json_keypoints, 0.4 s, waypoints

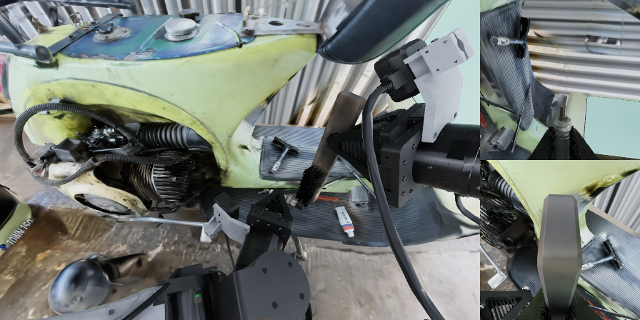R 246 -110 368, 68 52 -52, 61 -80 1, 11. L 239 -51 222, 92 -35 -19, 18 -5 98, 11. Camera 70 16 553, 61 1 -79, 1 -100 0
{"right": {"points": [164.2, -171.9, 430.7, 236.5, -97.8, 368.0, 255.2, -122.4, 368.2]}, "left": {"points": [128.5, -9.6, 244.8, 241.6, -51.9, 237.1, 235.9, -50.3, 206.6]}}

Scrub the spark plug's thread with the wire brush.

{"right": {"points": [166.9, -169.7, 428.3, 242.6, -99.9, 365.8, 254.6, -115.9, 365.7]}, "left": {"points": [128.8, -10.3, 244.2, 241.4, -51.1, 231.7, 237.8, -50.2, 212.1]}}
